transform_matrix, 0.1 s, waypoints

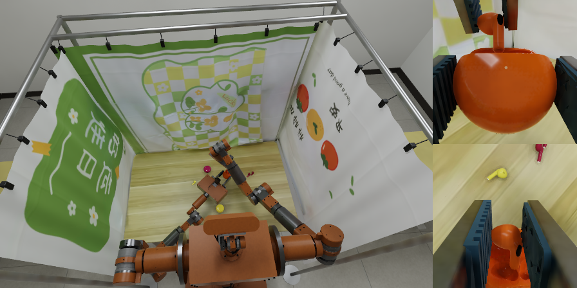R 503 -67 174, 16 -33 -93, -74 -66 10, 16. L 462 -40 142, 68 -73 -5, -73 -68 2, 48. Camera -118 41 1395, 54 -3 -84, -8 -100 -2
right matrix: 0.650 -0.743 0.161 0.503 -0.675 -0.661 -0.328 -0.067 0.350 0.105 -0.931 0.174; gripper: 0.016
left matrix: 0.053 -0.729 0.683 0.462 -0.022 -0.684 -0.729 -0.040 0.998 0.024 -0.053 0.142; gripper: 0.048

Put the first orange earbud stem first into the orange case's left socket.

right matrix: 0.651 -0.742 0.159 0.497 -0.673 -0.661 -0.331 -0.062 0.351 0.109 -0.930 0.166; gripper: 0.011
left matrix: 0.049 -0.720 0.692 0.464 -0.017 -0.693 -0.720 -0.038 0.999 0.024 -0.046 0.144; gripper: 0.006
